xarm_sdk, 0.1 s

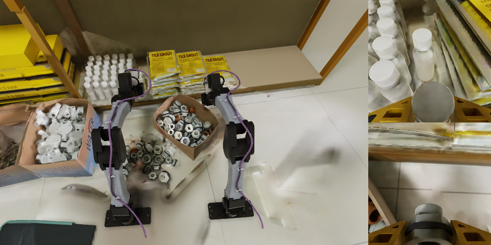R 536 -187 154, 59 4 -81, 14 -99 6, 34. L 609 191 214, 87 -11 -48, -13 -99 0, 26. Camera -152 -10 968, 56 -4 -83, -6 -100 0
right.set_servo_cartesian([536.0, -187.0, 154.4, 175.6, -36.1, 10.9])
right.set_gripper_position(309)
left.set_servo_cartesian([608.6, 190.6, 213.6, 179.8, -61.4, -7.3])
left.set_gripper_position(238)

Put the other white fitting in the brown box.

right.set_servo_cartesian([523.5, -140.2, 191.2, 176.5, -36.8, 16.8])
right.set_gripper_position(0)
left.set_gripper_position(0)
